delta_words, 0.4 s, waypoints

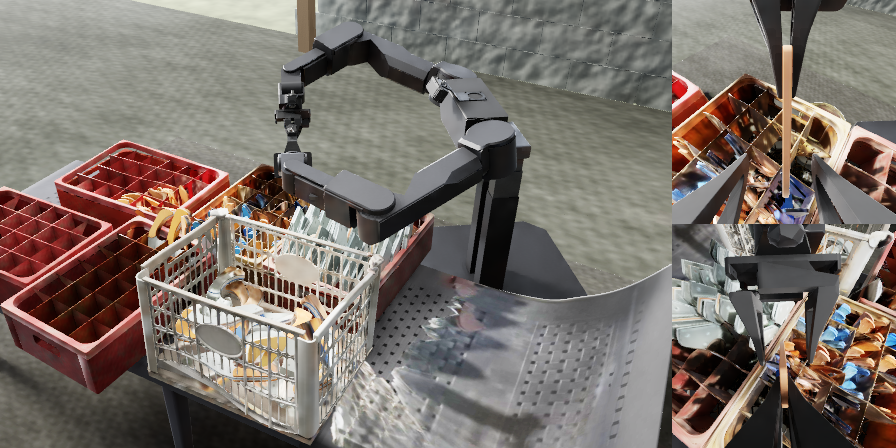R -119 873 1680, 6 63 -78, -100 0 -7, 3. L -120 918 1635, -6 50 86, 100 0 7, 49. Camera 1198, 0 56 83, 100 0 0

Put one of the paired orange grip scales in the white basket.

R near 1 tipaway 0 close 3 L right 0 tipaway 0 open 1
